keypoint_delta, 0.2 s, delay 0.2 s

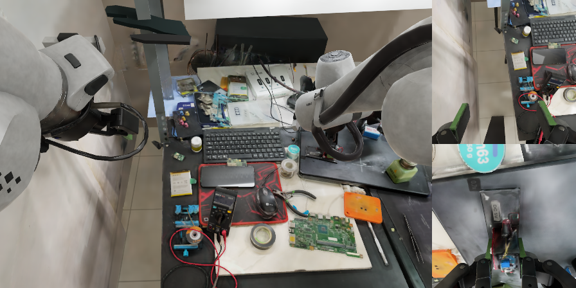R 374 734 585, 25 96 -9, 31 0 95, 33. L -198 393 348, 3 88 48, 100 -3 0, 91. Camera 795, 0 77 64, 100 -1 0

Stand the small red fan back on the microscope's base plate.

R490468501490499475506500525
